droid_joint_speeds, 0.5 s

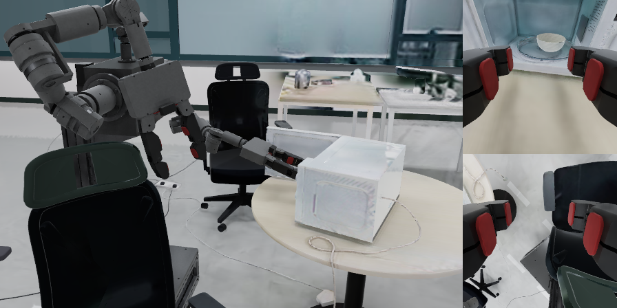R joints 55 40 158 108 116 -89 -82, 415 -417 384, 28 2 -96, -66 -72 -21, 106. L joints -89 -68 145 -103 60 44 -83, 756 241 124, 94 -21 -28, -22 -98 -1, 106. Torso joints 553. Base. Camera 796 -1549 847, -19 92 -34, 98 20 0

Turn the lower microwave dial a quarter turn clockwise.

[0.00, 0.00, 0.00, 0.00, 0.00, 0.00, 0.00, 0.00, 0.45, 0.14, -0.02, -0.22, 0.58, 0.04, -0.13, 0.00, 0.000, 0.000, 0.000, -0.005]
